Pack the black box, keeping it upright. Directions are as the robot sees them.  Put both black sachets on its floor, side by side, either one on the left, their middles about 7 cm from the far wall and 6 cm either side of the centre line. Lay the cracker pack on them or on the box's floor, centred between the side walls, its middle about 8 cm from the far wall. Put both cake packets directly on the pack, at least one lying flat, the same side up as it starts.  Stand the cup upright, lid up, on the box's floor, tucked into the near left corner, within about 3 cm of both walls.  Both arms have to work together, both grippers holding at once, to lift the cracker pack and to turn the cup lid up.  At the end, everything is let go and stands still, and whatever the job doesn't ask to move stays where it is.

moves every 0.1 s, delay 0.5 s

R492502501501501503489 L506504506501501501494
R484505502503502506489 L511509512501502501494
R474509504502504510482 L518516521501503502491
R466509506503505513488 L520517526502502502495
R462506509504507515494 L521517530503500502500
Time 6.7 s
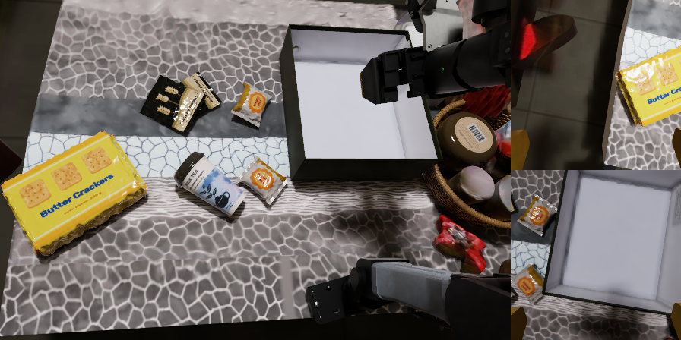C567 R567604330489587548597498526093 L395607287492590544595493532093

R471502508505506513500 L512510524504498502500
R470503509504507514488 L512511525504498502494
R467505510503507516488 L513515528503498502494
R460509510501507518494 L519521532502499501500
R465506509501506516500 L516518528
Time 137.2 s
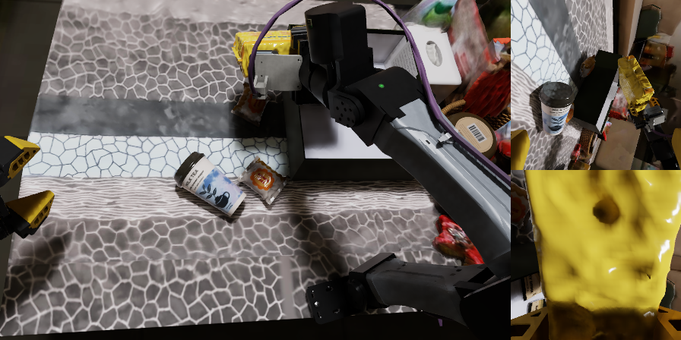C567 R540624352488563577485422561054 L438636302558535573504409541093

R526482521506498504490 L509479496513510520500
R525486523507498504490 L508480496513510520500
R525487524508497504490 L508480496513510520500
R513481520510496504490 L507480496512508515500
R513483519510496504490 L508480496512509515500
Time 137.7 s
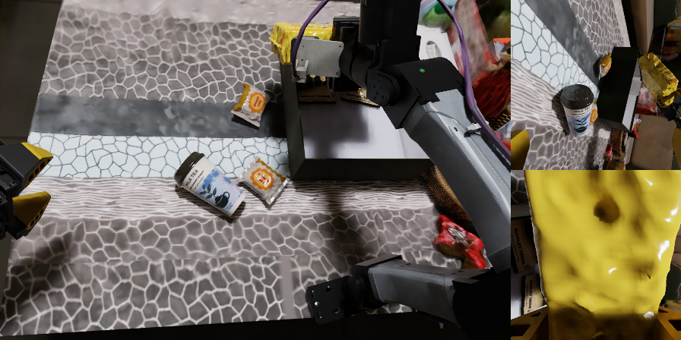C567 R557622357493564577490423563054 L440636300556544570528410534093

R515487519510496503490 L508479497512510516500
R518492520509497503490 L509478497512511517500
R520495518508498503490 L509480497512513519500
R514496515508497503490 L509484497511514522500
R501487509508494503490 L510488497510516524500
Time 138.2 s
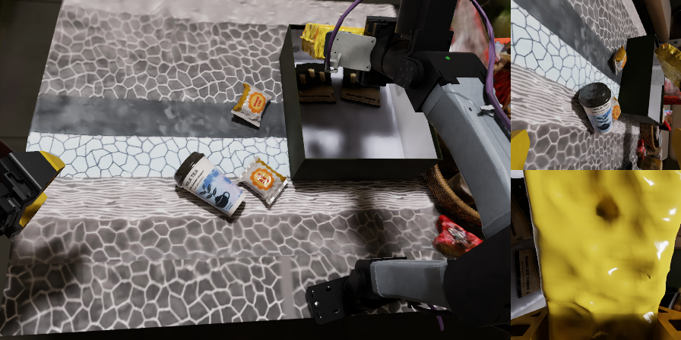C567 R570627363498567575495425566054 L441636299554551567546415527093

R492480504509493502490 L510492498508517525500
R488478503509493502490 L508493498508517525500
R488478503509494502490 L508493497508518525500
R490478503509494502490 L508489496509519525500
R490478503509494502490 L508487496510520524500
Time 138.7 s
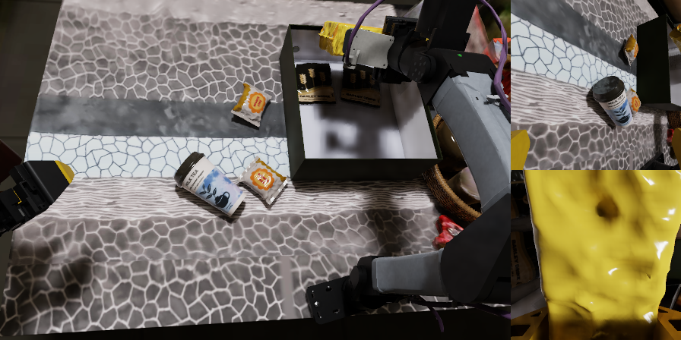C567 R581631367501566575498425566054 L444634298550559563568428513093

R491478503509494502490 L508486496510520524500
R490478503509494502490 L507487496510520523500
R490478503509494502490 L508487496509520523500
R489478503509494502490 L507488496509521523500
R489478503509494502490 L507487496508521522500
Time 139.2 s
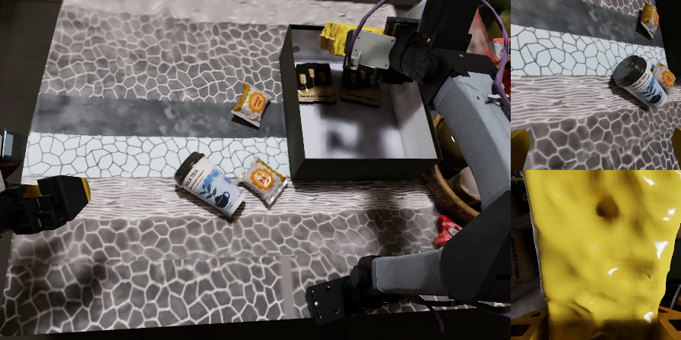C567 R581631367501566575498425566054 L447635296544571555587450495093

R490478503509494502490 L507487496508520521500
R490478503509494502490 L506487497507517516500
R490478503509494503490 L505488498507513513500
R490478503509494503490 L503487500507509507500
R490478503509494503490 L504485501508506503500
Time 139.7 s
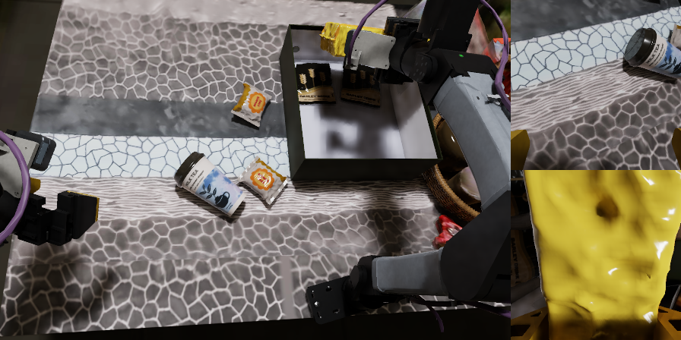C567 R580631367500566575497425566054 L449635294536579550593476471093

R489478503509495502490 L504483502508504500500
R490478503509495502490 L505483502507503499500
R490478503509495502490 L505483502507502499500
R492478503509495502490 L506483501507502499500
R491478503509495502490 L505483502507502499500
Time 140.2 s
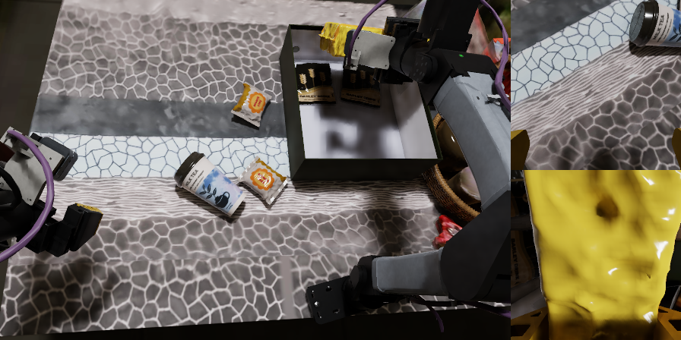C567 R580631367500566575497425566054 L450635293530583547590491458093

R491478503509495502490 L506483501507502498500
R491478503509495502490 L506483501507503498500
R491478503509495502490 L506483501507503498500
R491478503509495502490 L506483501507503498500
R491478503509495502490 L506483501507502498500
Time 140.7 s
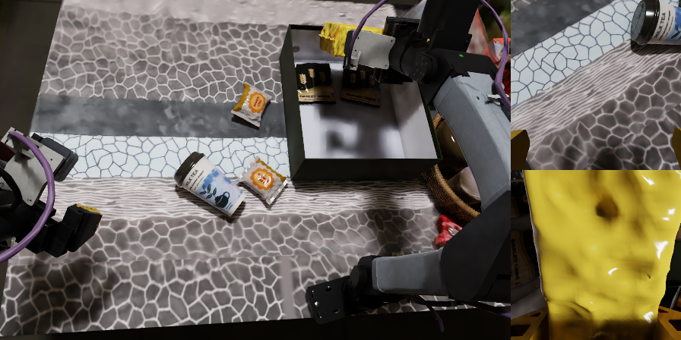C567 R580631367500566575497425566054 L450635293529583547590493457093

R491478503509495502490 L507483501507502498500
R491478503509495502490 L506484501506502498500
R492479502508495502490 L506485502506502498500
R494482501507496502490 L505486502506502498500
R496487500505498501490 L505486502506502498500
R497493499 L505486502506502498500
R498496499 L505486502506502498500
